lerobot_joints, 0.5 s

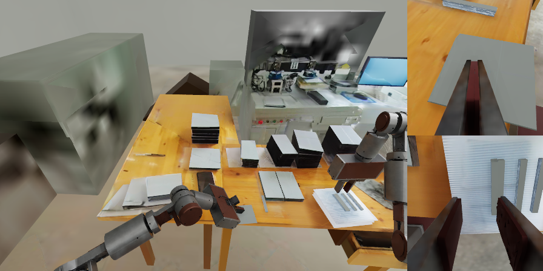R joints 148 -67 -85 -70 11 129 -18, 541 -523 121, 1 1 -100, 5 -100 -1, 27. L joints -114 -103 148 -78 -24 51 13, 511 -144 24, 24 -74 -63, -95 -31 0, 0. Torso joints 28. Base. Camera 55 0 710, 82 0 -58, 0 -100 0
{"right_j1.pos": 147.7, "right_j2.pos": -66.8, "right_j3.pos": -85.0, "right_j4.pos": -69.7, "right_j5.pos": 10.8, "right_j6.pos": 129.1, "right_j7.pos": -18.2, "right_grip.pos": 32, "left_j1.pos": -113.5, "left_j2.pos": -103.5, "left_j3.pos": 148.4, "left_j4.pos": -78.0, "left_j5.pos": -24.0, "left_j6.pos": 51.4, "left_j7.pos": 13.5, "left_grip.pos": 0, "t1.pos": 28.0, "forward.pos": 0.0, "left.pos": 0.0, "turn_left.pos": 0.0}

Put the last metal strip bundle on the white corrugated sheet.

{"right_j1.pos": 147.0, "right_j2.pos": -75.2, "right_j3.pos": -87.7, "right_j4.pos": -67.5, "right_j5.pos": 7.4, "right_j6.pos": 125.7, "right_j7.pos": -9.1, "right_grip.pos": 31, "left_j1.pos": -113.6, "left_j2.pos": -103.4, "left_j3.pos": 148.3, "left_j4.pos": -78.0, "left_j5.pos": -24.1, "left_j6.pos": 51.5, "left_j7.pos": 13.5, "left_grip.pos": 0, "t1.pos": 28.0, "forward.pos": 0.0, "left.pos": 0.0, "turn_left.pos": -0.1}
